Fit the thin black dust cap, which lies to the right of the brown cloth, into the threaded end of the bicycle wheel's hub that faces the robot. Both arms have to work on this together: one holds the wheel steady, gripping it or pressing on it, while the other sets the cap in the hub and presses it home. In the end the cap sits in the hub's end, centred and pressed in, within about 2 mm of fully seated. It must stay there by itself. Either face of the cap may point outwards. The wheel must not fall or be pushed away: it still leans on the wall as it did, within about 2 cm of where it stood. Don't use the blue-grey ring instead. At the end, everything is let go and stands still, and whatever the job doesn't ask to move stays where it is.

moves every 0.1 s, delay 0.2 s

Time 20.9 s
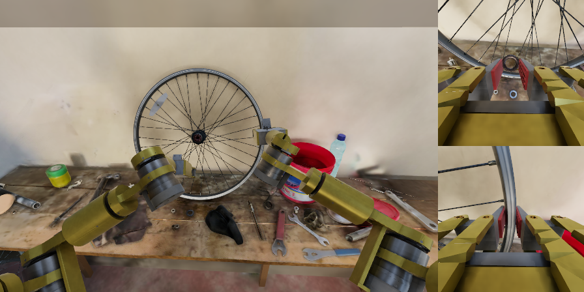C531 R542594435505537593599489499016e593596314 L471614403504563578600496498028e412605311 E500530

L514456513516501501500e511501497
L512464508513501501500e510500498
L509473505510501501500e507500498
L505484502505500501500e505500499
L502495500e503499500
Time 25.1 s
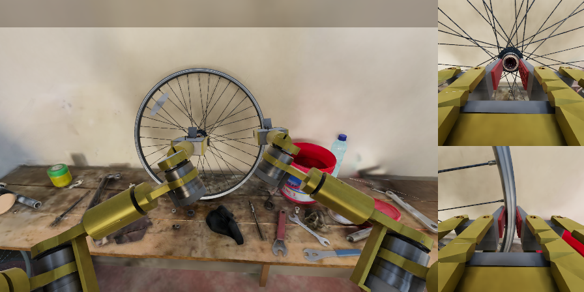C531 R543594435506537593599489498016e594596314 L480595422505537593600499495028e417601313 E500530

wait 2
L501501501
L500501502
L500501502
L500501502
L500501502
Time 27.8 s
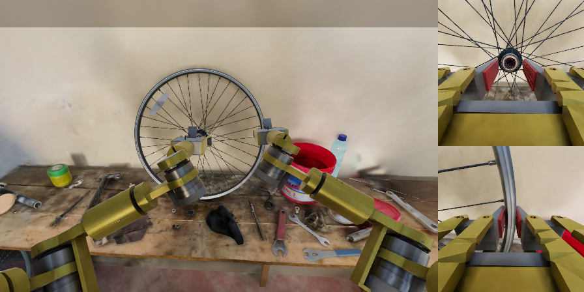C531 R543594435506537593599489498016e594596314 L481595422505537593600499495042e417601313 E500530

L500500497
L500499497
L500499498
hold
hold
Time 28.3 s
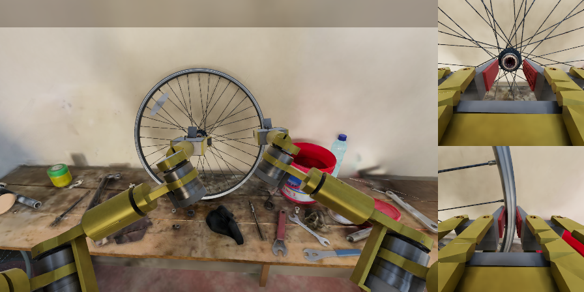C531 R543594435506537593599489498016e594596314 L481594420505537593600499495042e417601313 E500530

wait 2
L499499500500500500478
L499499501500500500478
L500499502500500500474
L499499502500500500492
L499499502
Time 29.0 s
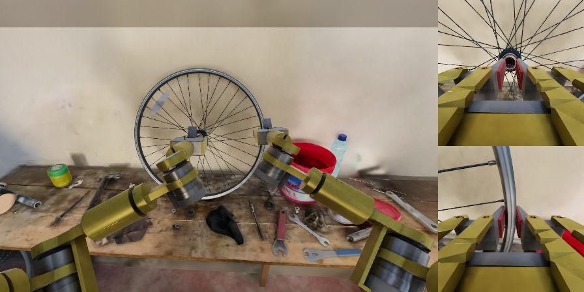C531 R543594435506537593599489498016e594596314 L481594420505537593600499495016e417601313 E500530

L500500502
L500501503
L500501503
hold
L500500502
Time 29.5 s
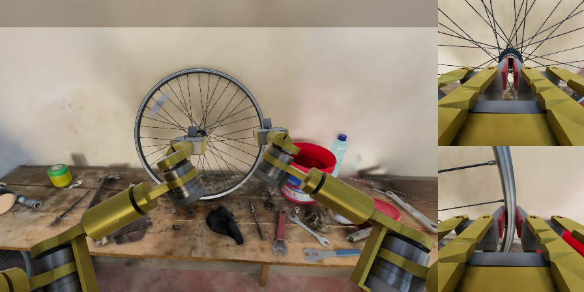C531 R543594435506537593599489498016e594596314 L480594422505537593600500495008e417601313 E500530

L500500502
L500501502
L500501503
L500500503
hold
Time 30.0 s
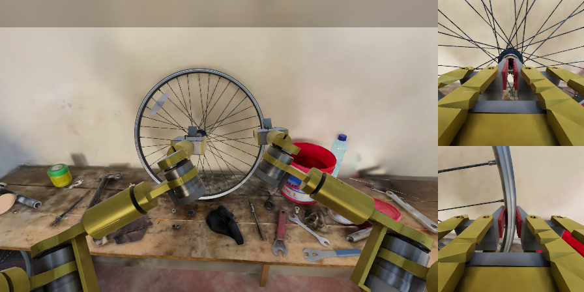C531 R543594435506537593599489498016e594596314 L480595423505537593600500495008e417601313 E500530

L500500500
L500500500
L500502499
hold
hold
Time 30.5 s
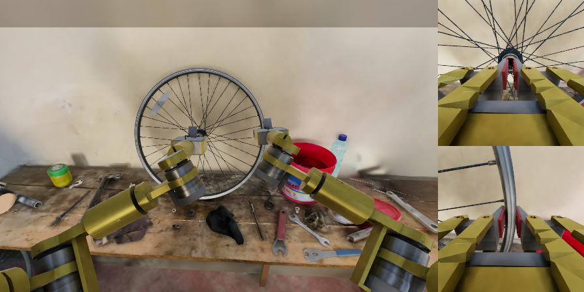C531 R543594435506537593599489498016e594596314 L481595422505537593600500495008e417601313 E500530

hold
hold
L500500501
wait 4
L500500502
L500501502
hold
hold
hold
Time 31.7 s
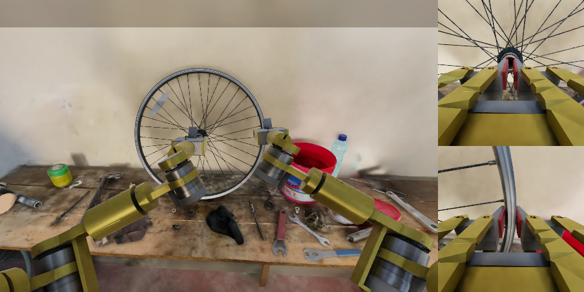C531 R543594435506537593599489498016e594596314 L481595423505537593600500495008e417601313 E500530

hold
R500500500500500500515 L500499498
R500500500500500500515 L500498496
R500499499500500500529 L500497493500500500512
R500499498500500500521 L500496490500500500512
R500498494500500500516 L500496489500501500525
R500496491500500500507 L500495488500501500519
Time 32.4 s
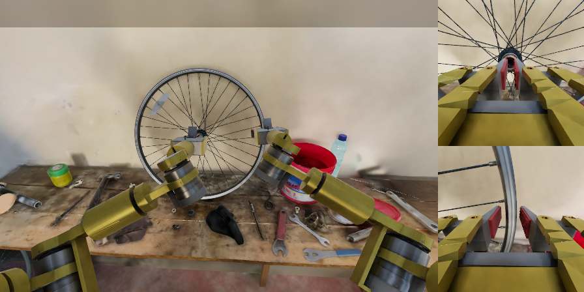C531 R543593435506537593599490498042e594596314 L481594420505537593600499495017e417601312 E500530

R500497492 L499496491500500500513
R500497491 L500496492500500500516
R499495490 L500496491500500500514
R499495490 L500496492500500500511
R500496490 L500496493
